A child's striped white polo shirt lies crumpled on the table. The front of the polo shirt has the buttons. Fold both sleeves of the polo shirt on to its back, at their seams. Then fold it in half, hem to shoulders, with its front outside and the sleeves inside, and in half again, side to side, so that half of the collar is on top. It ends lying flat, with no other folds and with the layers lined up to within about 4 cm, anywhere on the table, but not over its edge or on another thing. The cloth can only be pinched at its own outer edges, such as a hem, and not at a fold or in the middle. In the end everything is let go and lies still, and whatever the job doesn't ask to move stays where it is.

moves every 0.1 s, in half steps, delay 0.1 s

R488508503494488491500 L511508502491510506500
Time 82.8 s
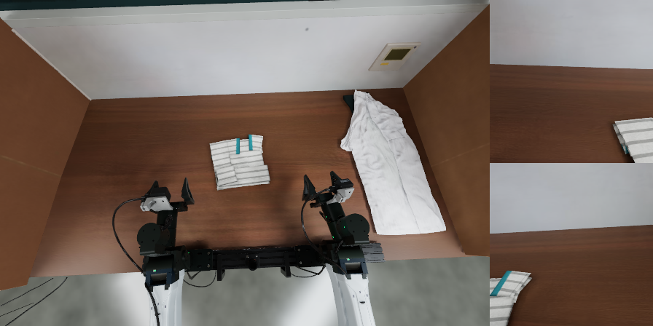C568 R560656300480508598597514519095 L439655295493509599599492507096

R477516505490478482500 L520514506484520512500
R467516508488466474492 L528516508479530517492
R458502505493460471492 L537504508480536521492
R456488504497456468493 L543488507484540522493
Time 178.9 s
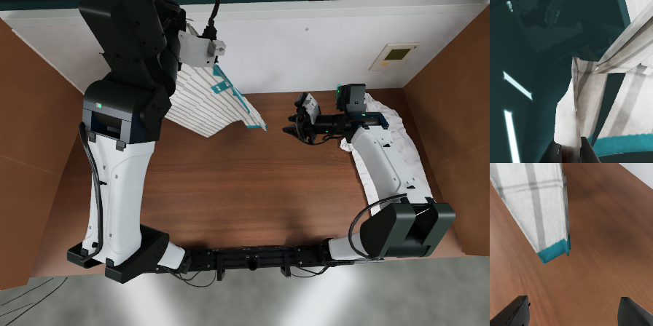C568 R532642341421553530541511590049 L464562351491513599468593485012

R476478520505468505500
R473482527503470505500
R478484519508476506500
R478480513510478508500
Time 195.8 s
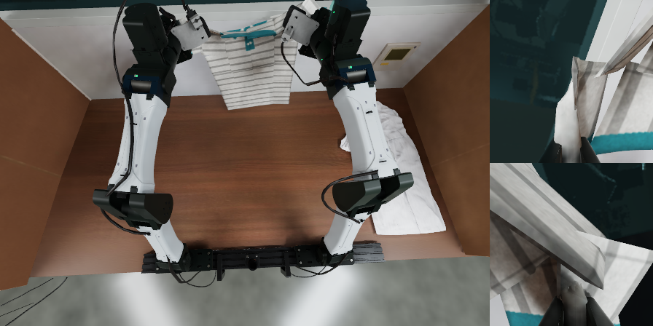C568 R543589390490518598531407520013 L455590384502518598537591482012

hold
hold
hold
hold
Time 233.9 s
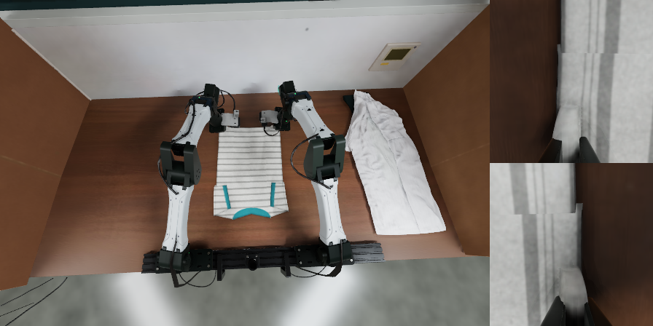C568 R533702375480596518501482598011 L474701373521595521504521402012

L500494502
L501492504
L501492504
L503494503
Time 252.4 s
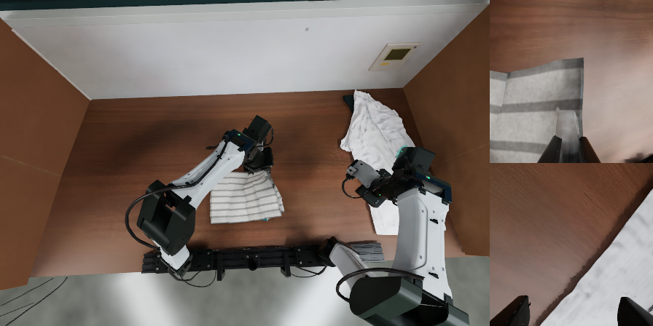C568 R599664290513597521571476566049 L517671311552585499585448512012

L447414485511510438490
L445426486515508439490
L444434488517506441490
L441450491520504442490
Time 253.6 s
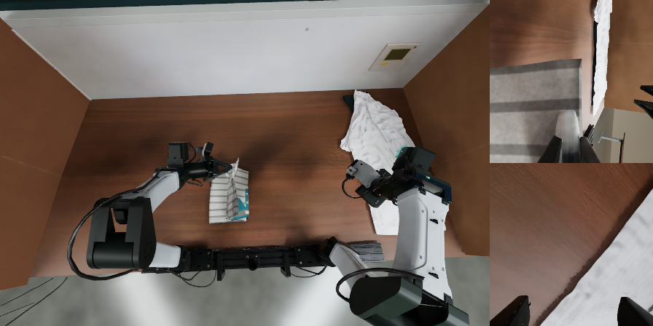C568 R599664290513597521571476566049 L484674312592534522532406509012

L450490495515482486490
L450496497514480489490
L469490497508488492490
L475494498503490495490
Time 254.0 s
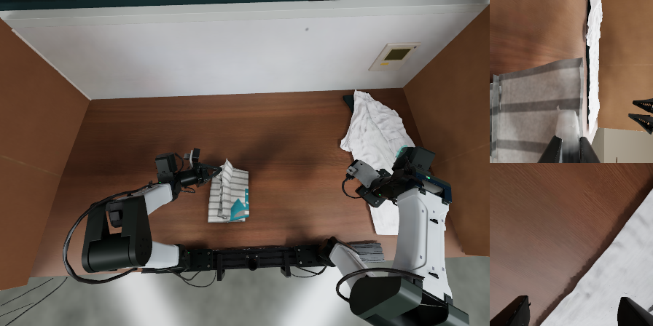C568 R599664290513597521571476566049 L475677312590526535525403506012

L478498501506492499490
L476500501508490500490
L480500502509492502490
L482496502509492502490
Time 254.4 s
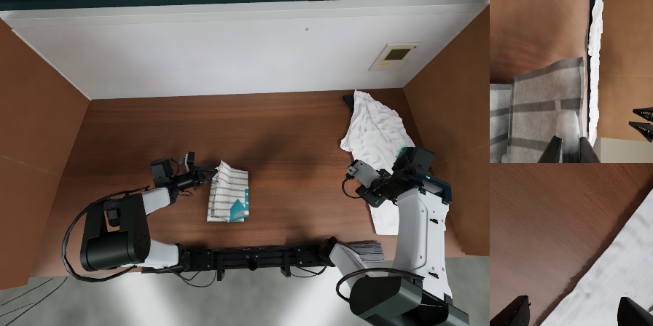C568 R599664290513597521571476566049 L470680311588525541524403508012

L485494505509494502490
L485494505509494502490
L485496505507494503490
L483496506507494503490
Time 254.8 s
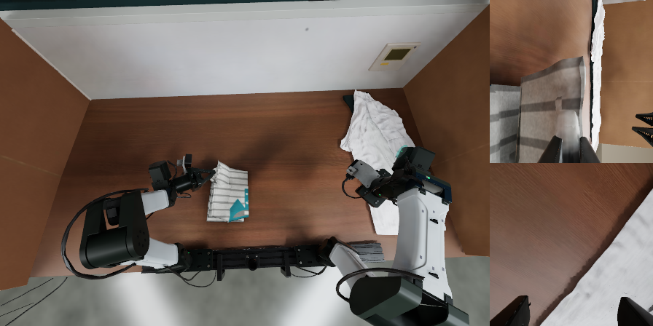C568 R599664290513597521571476566049 L468682310587525544524403507012

L487492507509494502490
L494488508509496504490
L497486507507498503490
L497484507507498503490
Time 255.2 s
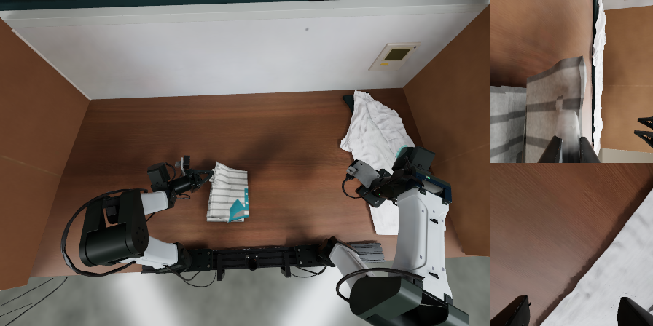C568 R599664290513597521571476566049 L467683310585524546524403507012

L497484507507498503490
L497484507507500503490
L497484507507500503490
L498484509507500503490
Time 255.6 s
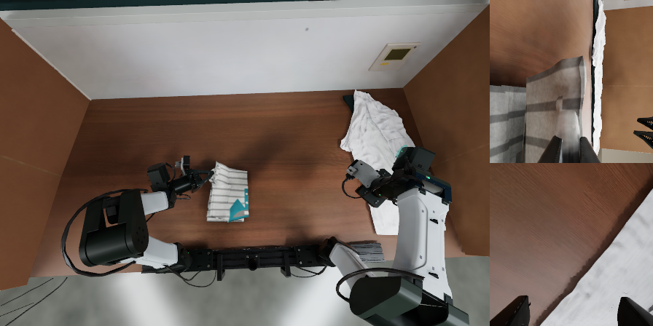C568 R599664290513597521571476566049 L467683310585524546524403507012

L496486509507500503490
L497490507505500503490
L497492507
L498492509
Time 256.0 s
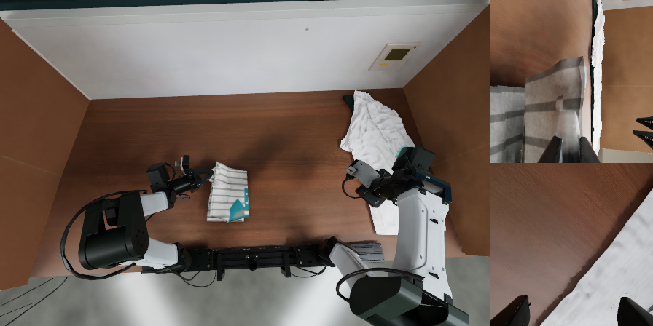C568 R599664290513597521571476566049 L467682310585524546524403507012

L498494509
L497498507
L498498502
hold
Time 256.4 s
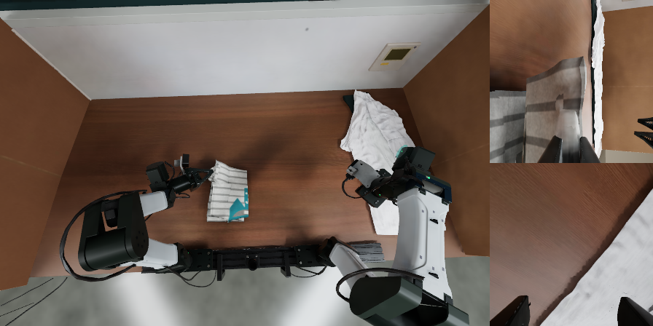C568 R599664290513597521571476566049 L467681311585524547525403505012

hold
L500500500500500500540
L500500500500500500540
L500500500500500500525
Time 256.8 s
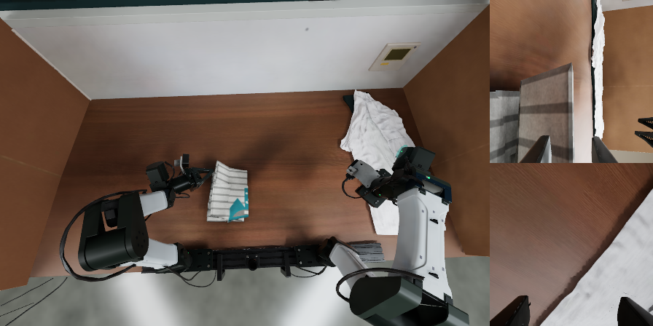C568 R599664290513597521571476566049 L467681311585524546525403505050

hold
hold
hold
hold
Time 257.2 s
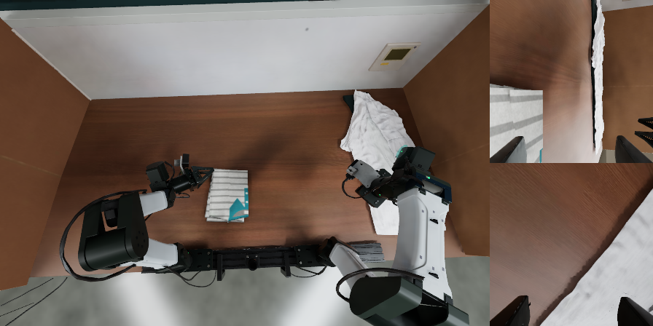C568 R599664290513597521571476566049 L467681311585524546525403505051

hold
hold
hold
L469480499
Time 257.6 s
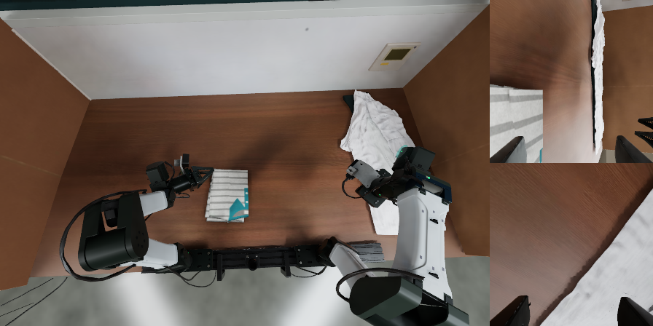C568 R599664290513597521571476566049 L467681311585524546525403505051

L438460500
L419432506516502515500
L420418510531508528500
L429420512538512543500
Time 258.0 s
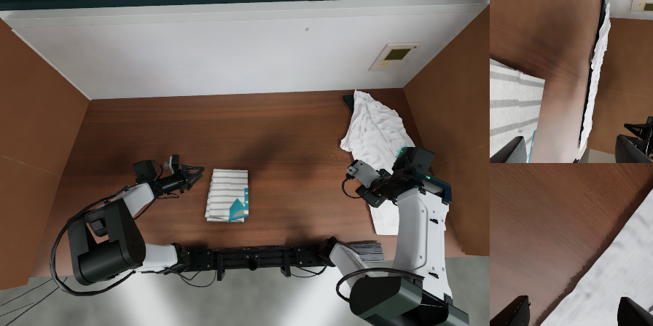C568 R599664290513597521571476566049 L455673309584531545523405521051

L431434512536512549500
L434444509528510553500
L433452505520508551500
L454474504515506538500
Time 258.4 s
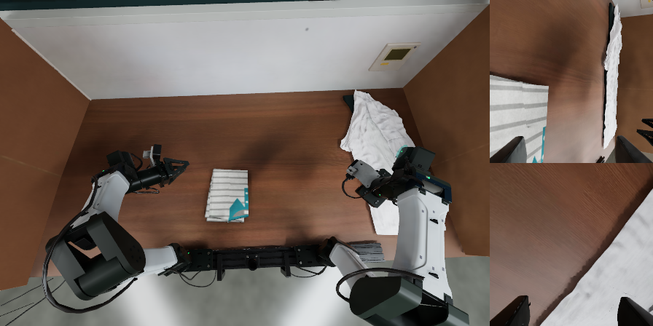C568 R599664290513597521571476566049 L446662311579542546542410510051

L474494504510506524500
L492508500503504512500
L496506501
L498504500
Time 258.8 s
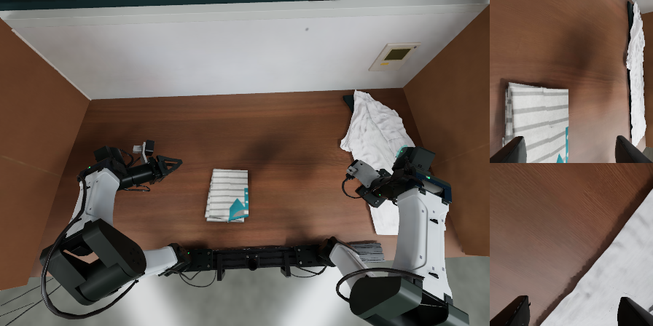C568 R599664290513597521571476566049 L441660311574549546553416505051

hold
hold
hold
hold
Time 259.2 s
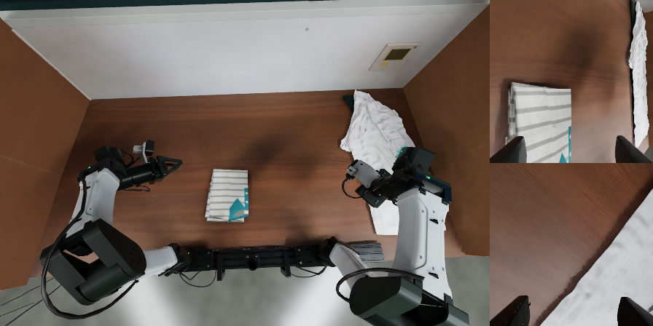C568 R599664290513597521571476566049 L441660311573550546554416504051

hold
hold
hold
hold
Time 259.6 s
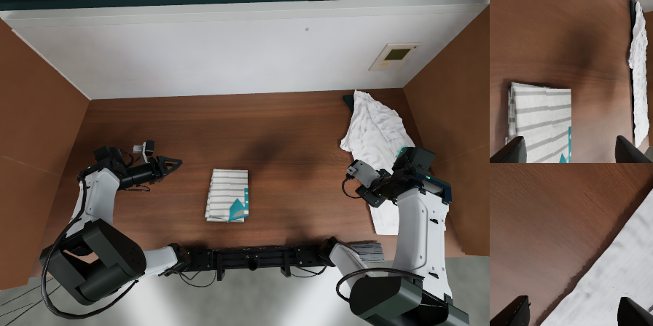C568 R599664290513597521571476566049 L441660311573550546554416504051

hold
hold
hold
hold
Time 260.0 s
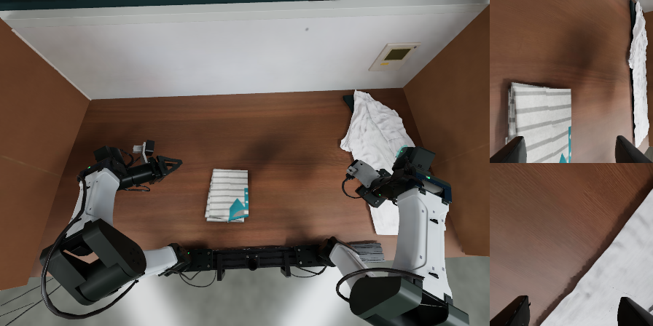C568 R599664290513597521571476566049 L441660311573550546554416504051

hold
hold
hold
hold
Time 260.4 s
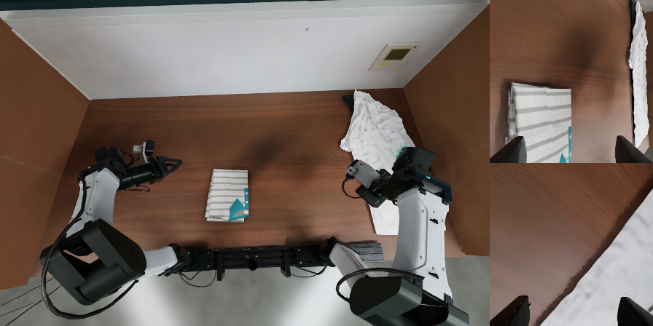C568 R599664290513597521571476566049 L441660311573550546554416504051

done
